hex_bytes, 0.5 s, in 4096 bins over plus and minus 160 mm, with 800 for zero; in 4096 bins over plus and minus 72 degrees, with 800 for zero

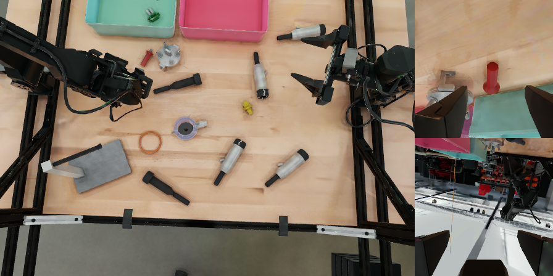R 221 693 328, -96 1 27, -27 14 -95, 80. L -200 828 363, 30 77 56, -87 -1 48, 45. Camera 884, 0 98 20, 100 0 0

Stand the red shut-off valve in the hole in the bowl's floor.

8008008008008008000008197FD8388008087FE6D0
